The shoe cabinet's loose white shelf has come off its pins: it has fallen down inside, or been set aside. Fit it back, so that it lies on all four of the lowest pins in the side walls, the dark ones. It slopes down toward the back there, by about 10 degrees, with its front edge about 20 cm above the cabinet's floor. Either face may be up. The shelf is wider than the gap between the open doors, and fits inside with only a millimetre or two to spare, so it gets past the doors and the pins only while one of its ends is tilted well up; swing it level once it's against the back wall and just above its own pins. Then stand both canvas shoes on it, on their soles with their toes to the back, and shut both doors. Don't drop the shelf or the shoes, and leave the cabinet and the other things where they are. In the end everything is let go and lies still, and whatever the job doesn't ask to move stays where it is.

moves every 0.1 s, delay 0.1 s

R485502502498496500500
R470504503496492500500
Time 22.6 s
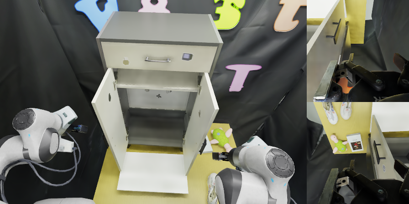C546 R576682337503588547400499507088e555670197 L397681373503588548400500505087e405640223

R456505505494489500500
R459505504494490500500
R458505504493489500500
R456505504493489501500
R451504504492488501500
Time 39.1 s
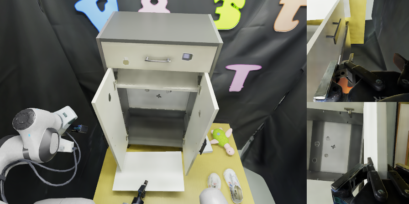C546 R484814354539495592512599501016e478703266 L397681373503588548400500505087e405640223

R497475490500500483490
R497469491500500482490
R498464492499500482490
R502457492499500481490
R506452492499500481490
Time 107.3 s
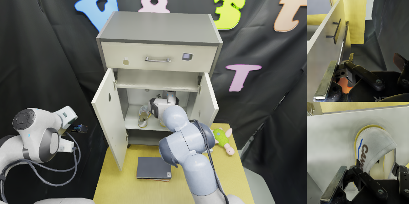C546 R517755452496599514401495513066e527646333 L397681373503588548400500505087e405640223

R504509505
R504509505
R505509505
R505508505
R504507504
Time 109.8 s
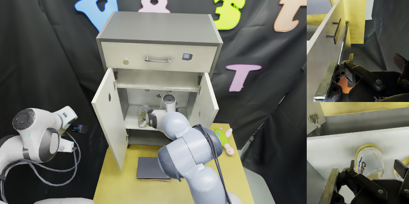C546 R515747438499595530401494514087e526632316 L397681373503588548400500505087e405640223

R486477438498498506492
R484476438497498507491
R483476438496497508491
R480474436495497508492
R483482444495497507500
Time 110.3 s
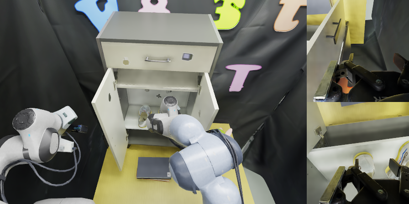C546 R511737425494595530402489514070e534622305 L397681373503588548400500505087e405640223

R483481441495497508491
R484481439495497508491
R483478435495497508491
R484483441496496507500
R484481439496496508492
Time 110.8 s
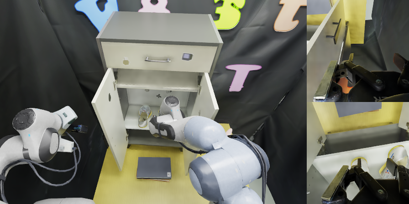C546 R508729415489595528402485516061e547616296 L397681373503588548400500505087e405640223

R484480436497496507492
R483477432497497507492
R485482441498497506500
R489479440499497506494e553499456
R493478439500497505494e552502452
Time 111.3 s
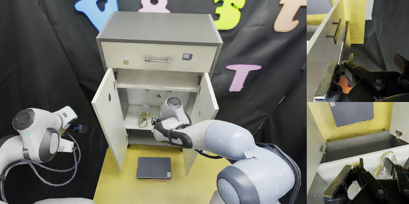C546 R505721402484595526404479517053e563613288 L397681373503588548400500505087e405640223

R495475435500497504494
R496481443500497503500
R499479442501498502493
R502478440502498501494
R503476436503499500494
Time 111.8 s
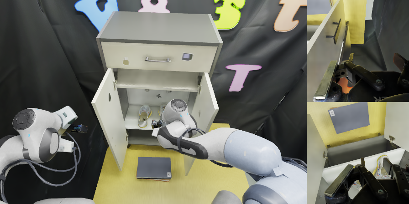C546 R505712391481595526405476519043e575614277 L397681373503588548400500505087e405640223

R502482445503498500500
R504481444504498500493
R507481443505499500493
R509480440505500500494
R508485448505499499500
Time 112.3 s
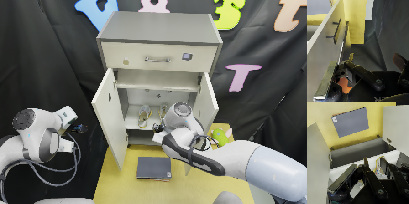C546 R506703378481594528406475522033e585617264 L397681373503588548400500505087e405640223

R513485448505499500493
R517484448505499501493
R521482446506500501493
R517488454506499500500
R522489455506499502493
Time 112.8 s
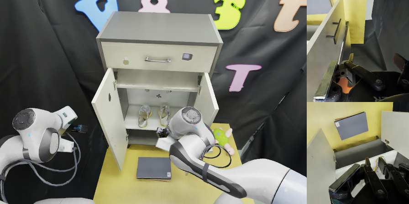C546 R510694366480593530407472523026e595625251 L397681373503588548400500505087e405640223

R528491457506499503493
R534490457506499504493
R526495463506498503500
R530497466506497505495 L505500503500502495489
R533500469506495507495 L510499505499503490489
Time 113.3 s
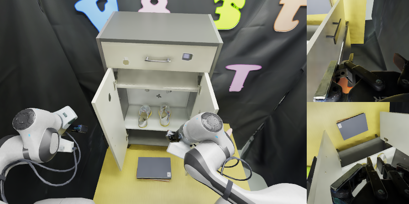C546 R520686357476591534409466526019e605638238 L397681373503588548400500505087e405640223

R540501471506495508495 L515499508499505485490
R529504475506495506500 L515499508499505487500
R530505477506494507495 L517498510499507486489
R530507480506494507495 L519497512499507485489
R537507483506494508495 L521496514499508483490
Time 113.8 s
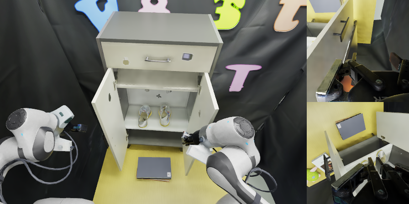C546 R534681353466587535414456525012e610653227 L400681373515587547401513508071e400639224

R526508485506494506500e502549472 L516496512499506486500
R527507486506494506500e498546473 L516496514499506485489
R528506486506494506500 L518496514499507484489
R528506487505494507500 L519496515500507483490
R531504490506493509492 L520496516500508481489
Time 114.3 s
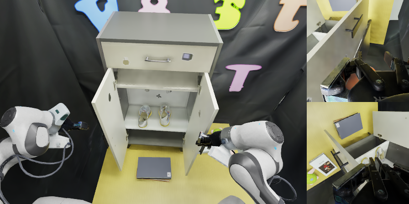C546 R550681353455582536419446523009e610664219 L406681376534583545406531513055e393637227

R532501493506493511492e496529485 L521496517500507480489
R527501495506493510492e496522488 L520496516499507482490
R520503506507493512500 L521496516499507481489
R513505517507494513500 L522495517499507480489
R503506521506494512500e514501511 L519496516500506482490
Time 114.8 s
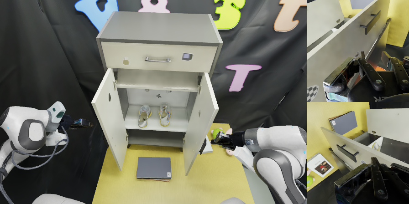C546 R567680355443572539428433519001e610669216 L412680379555573541417552520038e383635233

R492507530506494511498e519494519 L521497516500506484484
R483507533506494509498 L522497515500505486484
R479508534505494507498 L523497513500504488485
R476507525504494505498 L518498512501503492500
R476505520504494504498 L516499511501502493482
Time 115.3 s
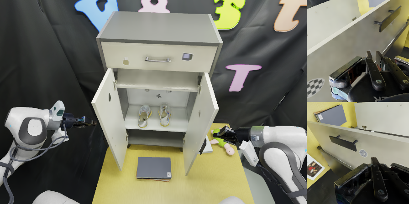C546 R571683367432560542440421516001e615668221 L419679383570561537429566525017e374634239

R476502516505494504498 L514499510501501494482
R477501513505495504498 L514499509501501494484
R476501511505494503498e511501513 L513500508501501495500
R475501509505494502498e510501512 L512501508501501495500
R475501507504494502498 L511502507501501496500
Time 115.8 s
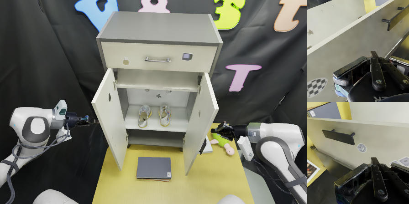C546 R571684374429555543445418515001e619667227 L423679384574557535434570526000e372633241

R475501507504494502498 L511502507501501496500
R475501507504494502498 L511503507501501496500
R475500506504494502498 L510503507501500496500
R474499502504494501498 L508503506501500497500
R474499499504494500498 L506503505
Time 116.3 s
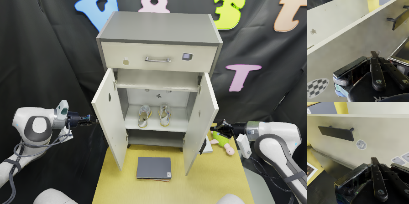C546 R571685378427553543448416515001e621666230 L426678385576555535436572527000e370633243

R474498497504494499498 L505503504
R475498496504494499498 L504503504
R475498496504494499498 L504503504
R476499496503495500498 L504504504
R481499496503497500498 L503503503
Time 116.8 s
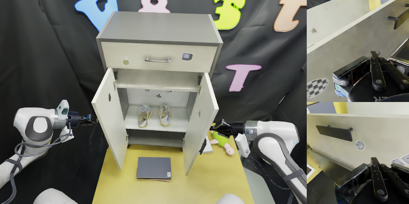C546 R568685378426552542447416512001e622666232 L427679386577553535437573527000e370633244

R487498496 L502502501
R494498496
R499497496
R502497497
R503497497
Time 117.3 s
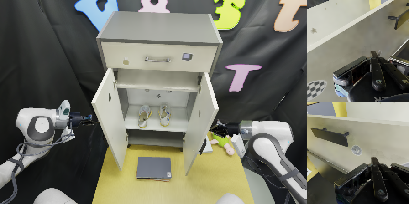C546 R564685378425552541446416509001e623666233 L427679386577553535437573528000e369632245

R502498497
R501499497
R500501498
hold
R499502500
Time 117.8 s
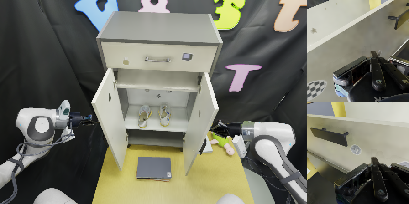C546 R564684377425551542448415509001e622667231 L427679386577553535437573528000e369632245

R500502500
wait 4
R501501501
R501501501
R501501501
R488501502500500502498 L513499497500502495500
R474500503501500505498 L527498495500503490500
R459500506502501505498 L541500495500502491500
R449498509503502506498 L551501495500501493500
R450497509502502506498 L550501495500500496500
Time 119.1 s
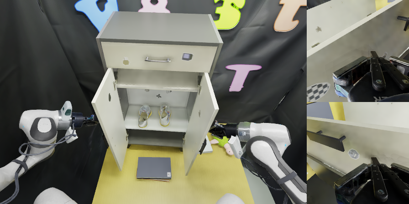C546 R559685378424549543449414508001e623667232 L433679386581548535442577528000e368632246

R447496511502502505498 L554499496501499499500
R445496514502503503498 L556498498501497502500
R444496517502503502498 L558498501500496503500
R457498514 L545499500498497502500
R459500518500503500498 L545500505498497502500
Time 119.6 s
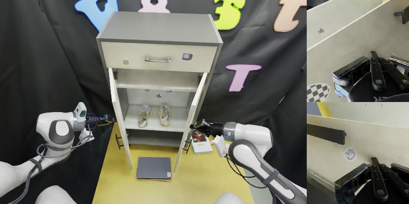C546 R543684381423543547453412505001e626666238 L449679388579547541441575528000e366631251

R461501524500504499498 L546501512498495503500
R458501529500506499498 L551502519498494505500e523471542
R467502524500505499498 L543503516497495504500e523474536
R467502528500505498498 L544502522497496505500
R469502533501505498498 L544501529498495505500
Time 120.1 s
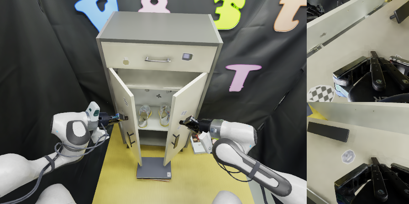C546 R530683388424541551455411504001e628658251 L461679391574548546437573525000e368626259

R469501540502506499498 L547500536498493505500
R477501534501505499498 L539500530498494504500
R480502540501506498498 L538500536499493504500
R484501546501507498498 L537499540499493504500
R485500553502509499498 L539498546500492505500
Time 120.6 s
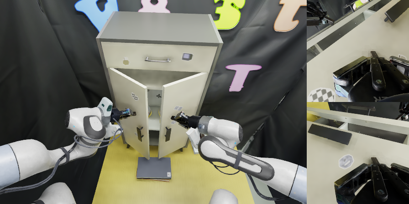C546 R520683396426539555455411503001e625648266 L470679400569551551432570521000e376619271

R489500544501507498498 L533499538500494504500
R491500547502508498498 L532499542500493504500
R493499550503508498498 L531499546501492504500
R496498543502508498498 L527498539501493503500
R498498541502507498498 L524498537501493502500
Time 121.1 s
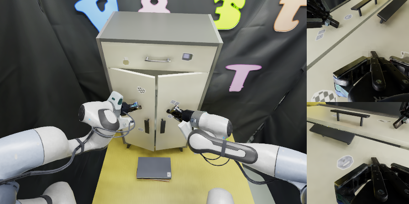C546 R515684409430537561456410504001e620641282 L477679412562554557427566517000e388614281

R500497539502507498498 L522498536501494502500
R502497530502506498498 L518498527500496501500
R502497522502505499498 L516499519
R505489505501504499498 L510491503
R508482492501503499498 L505484489
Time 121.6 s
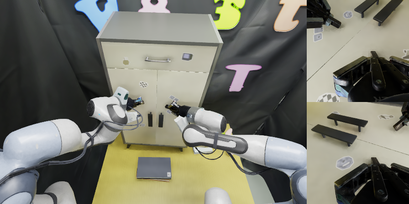C546 R513684418433536565456410504001e616638289 L480679421557555561424564513000e396613286

R514469473500503499533 L496470471500499499535
R518461455499503499533 L488460454500500500535
R521458442499502499540 L480454438499501500540
R522457435499502499540 L475453429499503500540
R516470451500501501540 L479468443499503501540
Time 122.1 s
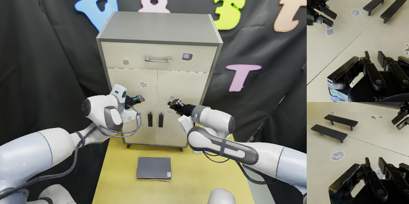C546 R518671408435537567454411505033e615635273 L478666413556553563425565512033e394614275

R509481467501500502540 L486486460499502501540
R502492483500499503535 L495501477498501502536
R496498491500498503523 L502509490497501502524
R495500496499498502510 L505510496496501502511
R496500497 L506507498497500502500
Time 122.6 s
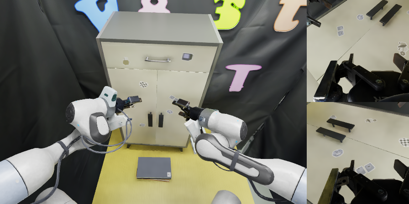C546 R523665398436536567454411505087e616639257 L473659401558552563426565514087e389618258

R496500498 L505504499498500502500
R498499498 L504503500
R499498499 L502502501
L501501502
hold
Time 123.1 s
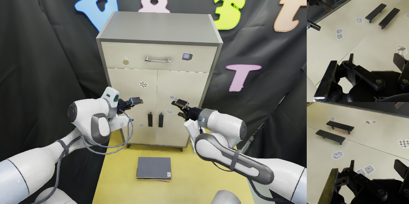C546 R522665398435536566456411505088e617639258 L474661400557554562425564513087e389618258

L500498502
L500498502
L500497501
L501497501
L501498501
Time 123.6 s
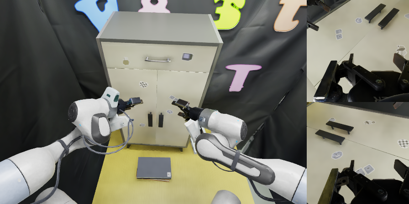C546 R522665398434536566456410505088e617640257 L474661400557555562424564513087e389618258

L501498501
hold
hold
hold
hold
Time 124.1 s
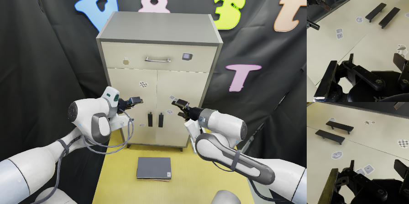C546 R522665398434536566456410505087e617640257 L474660400557554562424564513087e390618258

hold
hold
hold
hold
hold
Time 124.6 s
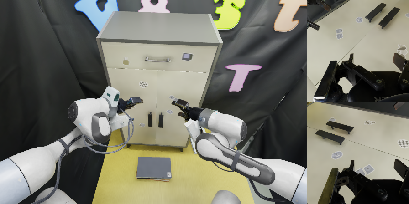C546 R522665398434536566456410505087e617640257 L474661401557554562424564513087e390618258

hold
hold
hold
hold
hold
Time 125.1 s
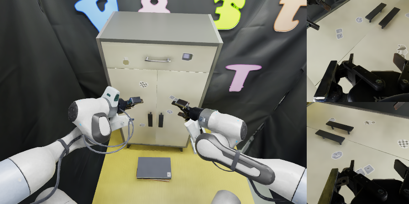C546 R522665398434536566456410505087e617640257 L474661401557554562424564513087e390618258

done
